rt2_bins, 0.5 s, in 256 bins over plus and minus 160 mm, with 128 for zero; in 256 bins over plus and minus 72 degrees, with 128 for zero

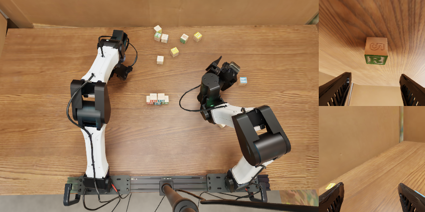R 449 -241 159, 82 -57 -10, -58 -79 -22, 72. L 487 284 60, 16 53 -83, -97 25 -3, 63. Camera 26 37 893, 32 -1 -95, -1 -100 0

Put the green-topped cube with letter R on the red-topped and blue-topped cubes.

0 128 128 128 128 128 128 65 128 124 106 124 132 128 91
